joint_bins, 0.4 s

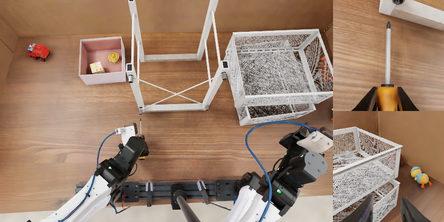R joints -43 15 25 -21 -3 -1, 175 -405 259, 74 -64 -19, -65 -76 0, 29. L joints -39 44 10 -16 -16 -45, 201 144 55, 66 -19 -73, 9 -94 33, 20. Camera 19 47 893, 33 -1 -94, -2 -100 0

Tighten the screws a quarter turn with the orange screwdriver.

128 128 128 128 128 128 74 128 129 129 127 127 127 0
